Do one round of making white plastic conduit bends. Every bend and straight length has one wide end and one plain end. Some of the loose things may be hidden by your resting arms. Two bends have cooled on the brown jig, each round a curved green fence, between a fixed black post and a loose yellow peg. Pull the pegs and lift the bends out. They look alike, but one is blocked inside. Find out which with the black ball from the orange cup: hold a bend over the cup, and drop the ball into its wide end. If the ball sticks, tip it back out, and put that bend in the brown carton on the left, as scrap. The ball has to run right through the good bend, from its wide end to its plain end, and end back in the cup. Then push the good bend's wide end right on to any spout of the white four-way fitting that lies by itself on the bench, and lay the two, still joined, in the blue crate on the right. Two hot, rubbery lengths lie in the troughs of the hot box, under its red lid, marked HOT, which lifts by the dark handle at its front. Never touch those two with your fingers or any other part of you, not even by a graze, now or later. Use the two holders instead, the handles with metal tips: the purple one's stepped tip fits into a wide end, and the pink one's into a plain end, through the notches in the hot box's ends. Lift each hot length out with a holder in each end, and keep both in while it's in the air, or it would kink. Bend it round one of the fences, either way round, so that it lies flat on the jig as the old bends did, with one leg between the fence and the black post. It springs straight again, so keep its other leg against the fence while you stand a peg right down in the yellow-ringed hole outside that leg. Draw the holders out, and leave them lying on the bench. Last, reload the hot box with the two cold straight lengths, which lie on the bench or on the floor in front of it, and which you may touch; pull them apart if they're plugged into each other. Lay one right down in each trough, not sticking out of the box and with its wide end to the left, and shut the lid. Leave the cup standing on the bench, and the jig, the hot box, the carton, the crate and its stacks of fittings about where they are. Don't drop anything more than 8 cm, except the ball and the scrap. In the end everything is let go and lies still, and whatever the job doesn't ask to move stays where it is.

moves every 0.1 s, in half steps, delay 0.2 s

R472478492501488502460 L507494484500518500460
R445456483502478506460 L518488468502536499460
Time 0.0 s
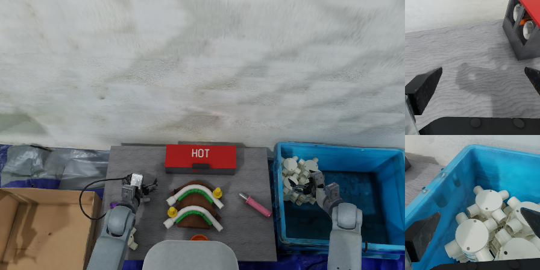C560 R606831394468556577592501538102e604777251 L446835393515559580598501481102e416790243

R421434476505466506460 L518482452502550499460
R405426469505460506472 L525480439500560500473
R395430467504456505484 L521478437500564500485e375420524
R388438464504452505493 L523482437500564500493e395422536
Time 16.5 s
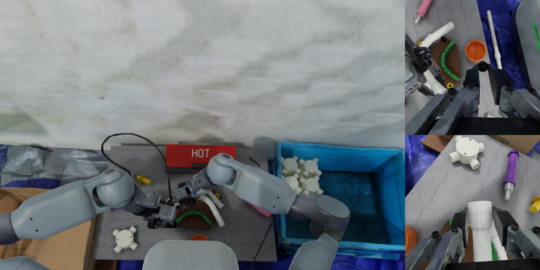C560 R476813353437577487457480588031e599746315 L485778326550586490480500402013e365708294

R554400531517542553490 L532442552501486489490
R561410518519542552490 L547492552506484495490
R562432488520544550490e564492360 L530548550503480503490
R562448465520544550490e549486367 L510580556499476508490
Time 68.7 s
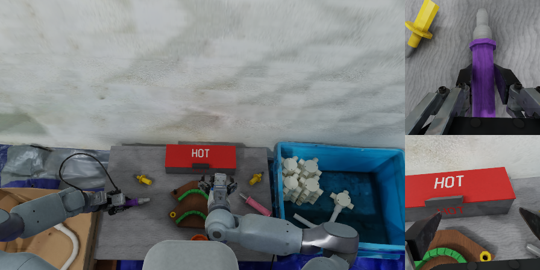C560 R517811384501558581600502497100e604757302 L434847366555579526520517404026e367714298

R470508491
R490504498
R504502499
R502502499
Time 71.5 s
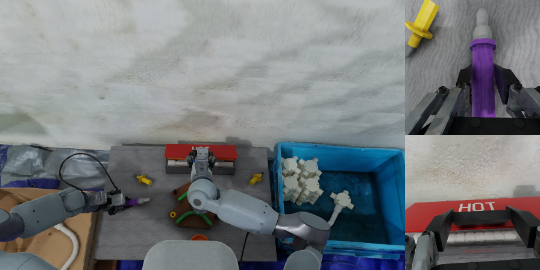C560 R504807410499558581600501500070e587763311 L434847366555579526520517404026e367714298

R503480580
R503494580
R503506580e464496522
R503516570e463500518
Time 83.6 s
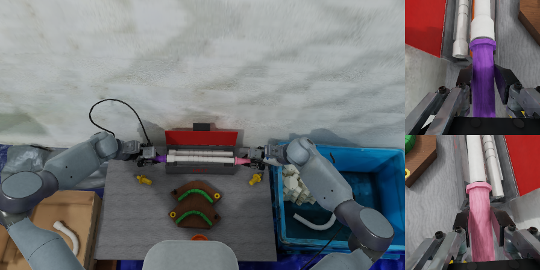C560 R547821401445579526512477597026e619734300 L463821404555580525507525403026e383712318

R463498378498540501490e542500399 L528498379497462497490
R455494382498540501490 L526498383499460498490
R454494383500542500490 L530500382499460498490
R453496389498538501490 L531502389496464498490
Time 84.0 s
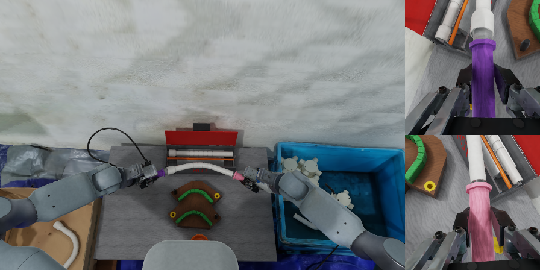C560 R543820381457580542543477587026e629733281 L462820385543580541538526411026e370713303

R453498394498534501490 L531502395496468498490
R465514425498524501490 L523518427499478498490
R467534444498512501490 L519538444497488500490
R488540476500506500490e493510513 L508544472497494500490
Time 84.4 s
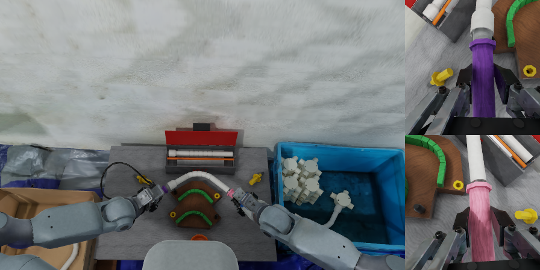C560 R536821361471580553566476571026e631735273 L466821365531580551560525424026e368718297

R491542486e497500518 L506544485
R503524500 L497528500
R503508500 L497514500
R503498503 L498504501
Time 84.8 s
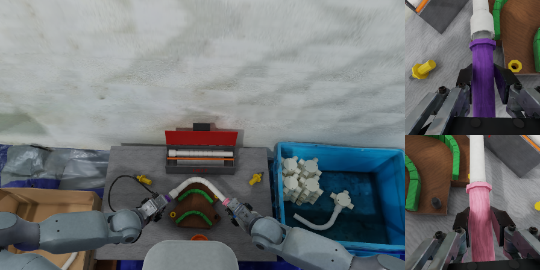C560 R533828356473580554569477569026e629738274 L468828360529581552563524426026e369723299

R501498504
hold
hold
hold
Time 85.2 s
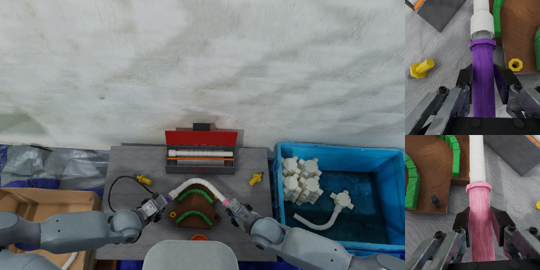C560 R533829356473580554569477569026e629738274 L467828360529581551563524426026e370723299

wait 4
R502512499 L500510497
R499522498499500498490 L502520496
R499534496 L499532496
R497538497 L497536500
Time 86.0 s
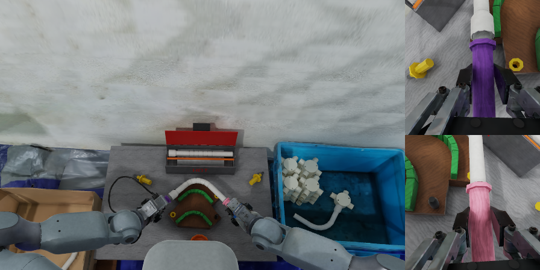C560 R534830357473580554569477569026e629739275 L468830360530581551563524426026e370724299

R498540494497504500490e492508519 L494538499
R494538489e491508520 L494536499
R493528488500506500490 L496526498
R491520486500510500490 L495518497
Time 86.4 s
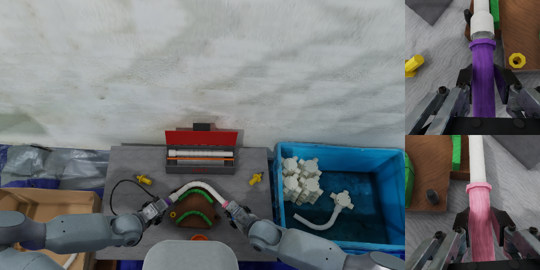C560 R533837356474581553570477568026e627742277 L467837360530580551563524426026e371727301

R485514479498510501490 L495510497
R484508480498508501490e491510515 L493508495
R487506484e494502515 L495504497
R494504489 L494502499
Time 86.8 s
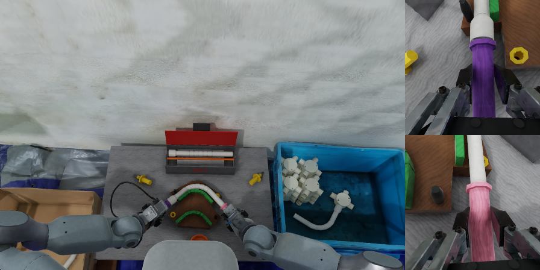C560 R532840355478580556574476563026e625745278 L467840359530581551563524426026e372728302

R498504491 L496502501
R498504491
R498504491
R499504493
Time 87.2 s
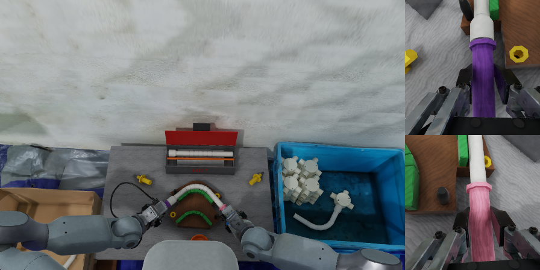C560 R531840354478580556575477562026e625745280 L467840359530581551563524426026e372728301

R499504496
R499504496
R499504496
R499504496
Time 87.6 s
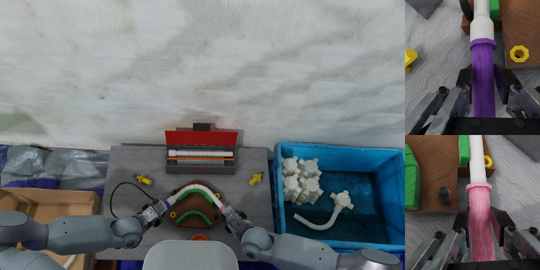C560 R530840353478580556575477562026e625745280 L467840359529581551563524426026e372728301

R499504496
R499502496
R500502497
R500502497
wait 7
L497498505500508500490
L492496512500516500490
L480496504501512502490
L473498489
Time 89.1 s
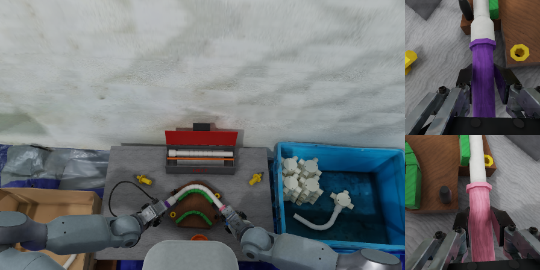C560 R530840353478580556575477562026e625745280 L466840359532581550560524424026e371727300

L463498473
L457496466
L453496461
L454494460
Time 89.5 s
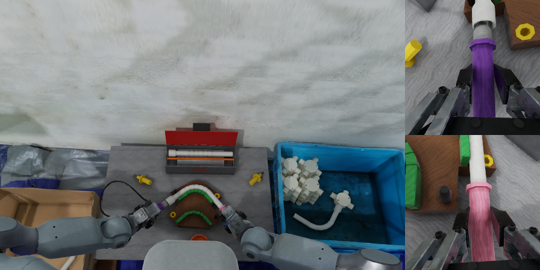C560 R530840353478580556575477562026e625745280 L459841356532581549557525422026e367723295

L442488501500516497490
L432482540499534496490
L428482577499542498490
L444490577494548499490
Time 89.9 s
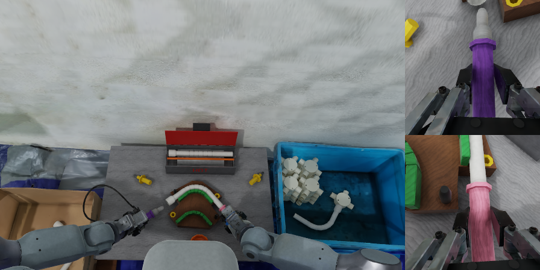C560 R530840353478580556575477562026e625745280 L449840351539581544550522416026e362718285

L467516558497532500490e513512535
L479538540500514500490e515526534
L497544505497506500490
L498530504
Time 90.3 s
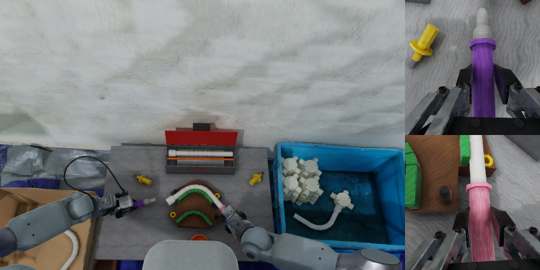C560 R530840353478580556575477562026e625745280 L441841362550581529526518405026e363716287

L501512504500500500520
L503502503500500500520
L504498502502500499517
L505498503502502499506
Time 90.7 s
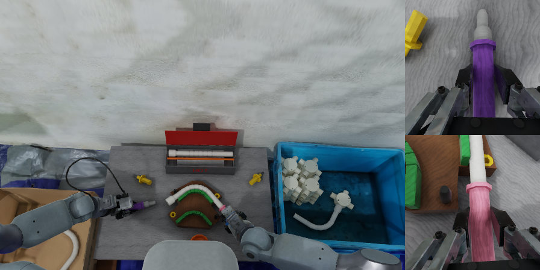C560 R530840353478580555575477562026e625745280 L440846362550582527524517405034e364719290

L506498501
hold
hold
hold
